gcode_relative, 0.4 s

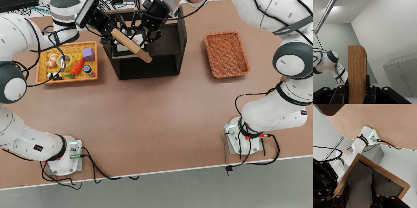R 329 26 485, -61 69 -39, -45 -71 -55, 42. L 314 70 523, -77 -62 15, -62 67 -41, 29. Camera -145 -13 1113, 30 -2 -95, -11 -99 -1

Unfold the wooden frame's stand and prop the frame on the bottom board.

T1 G91 G1 X10.3 Y-14.7 Z10.2 A-3.3 B-6.5 C-4.7 S1.4
T2 G91 G1 X-3.4 Y2.4 Z-0.4 A2.6 B4.4 C3.5 S0.1
